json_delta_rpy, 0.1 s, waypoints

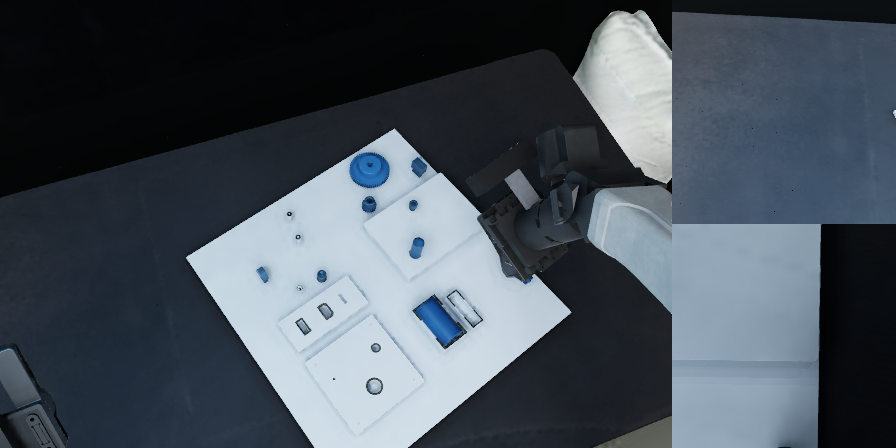R 345 -350 25, 32 9 -94, 27 -96 0, 32. L 330 250 208, 72 0 -69, 1 -100 2, 74. Camera 148 7 755, 42 -18 -89, -37 -93 1

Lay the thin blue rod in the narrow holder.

{"right": {"position": {"x": -0.5, "y": -0.8, "z": -0.9}, "rotation": {"roll": -0.2, "pitch": -0.1, "yaw": 0.3}, "grip": 0.00}, "left": {"position": {"x": -0.2, "y": -0.1, "z": -0.5}, "rotation": {"roll": 0.0, "pitch": 0.1, "yaw": 0.0}}}
